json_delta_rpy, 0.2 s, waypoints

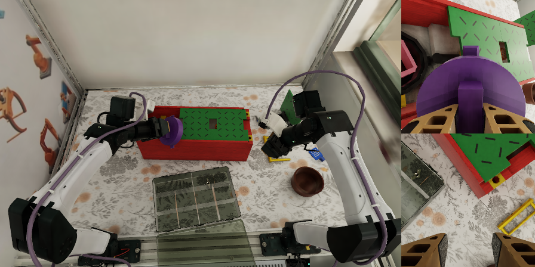R 265 -226 236, 30 37 -88, 77 -64 -1, 39. L 349 110 219, 45 -64 -62, -21 -75 62, 18. Camera -102 16 879, 54 -3 -84, -5 -100 1

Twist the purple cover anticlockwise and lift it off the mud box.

{"right": {"position": {"x": 0.2, "y": 0.1, "z": -0.3}, "grip": 0.43}, "left": {"position": {"x": -6.5, "y": -14.8, "z": 34.0}, "rotation": {"roll": -5.2, "pitch": -14.3, "yaw": -8.9}, "grip": 0.00}}
